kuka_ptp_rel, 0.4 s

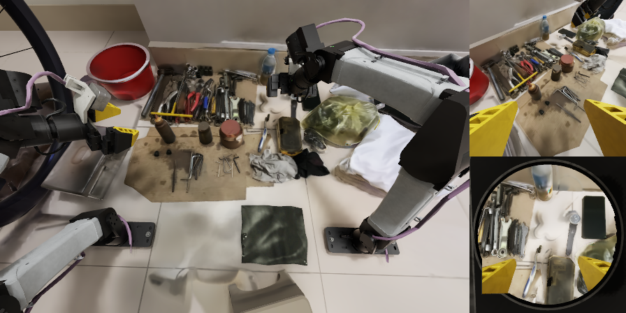R joints 28 112 96 -42 9 20, 453 -155 160, 54 10 -84, 9 -99 -6, 93. L joints 12 54 54 -52 44 42, 248 297 245, 58 -59 -57, -71 -70 0, 94. Camera -33 3 613, 46 2 -89, 3 -100 -1

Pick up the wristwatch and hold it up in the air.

R: PTP_REL {A1 -4.20, A2 4.57, A3 2.66, A4 -0.37, A5 1.50, A6 3.45}
R: GRIP(94.4)
L: GRIP(94.0)
